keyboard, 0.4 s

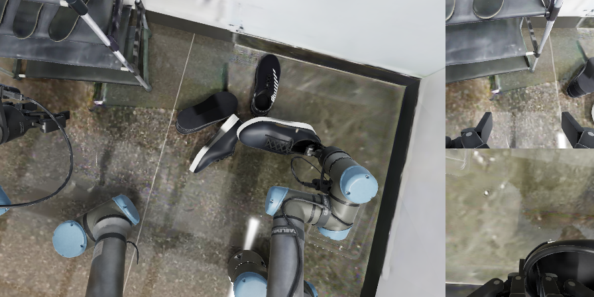R 324 875 91, 3 93 37, -99 -3 16, 15. L -442 657 166, 15 88 44, 96 -3 -27, 88. Camera 1079, 0 100 10, 100 0 0

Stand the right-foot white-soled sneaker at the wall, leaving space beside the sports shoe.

R> d19 r1 w3 k4 e10 j1 x15
